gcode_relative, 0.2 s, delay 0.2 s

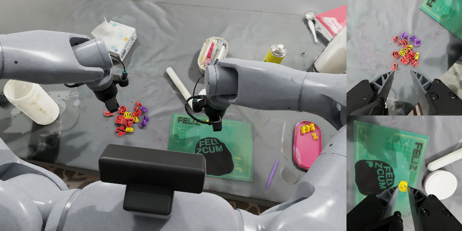R 369 -116 76, 0 0 -100, 98 17 0, 18. L 366 224 119, 2 0 -100, -85 -52 -2, 37. Camera 5 -28 864, 42 5 -90, 12 -99 0

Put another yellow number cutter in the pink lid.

T1 G91 G1 X0.6 Y-57.0 Z-0.4 A0.2 B0.0 C-5.3 S15.5
T2 G91 G1 X-0.8 Y-29.7 Z-29.0 A-0.2 B0.3 C0.5 S37.4
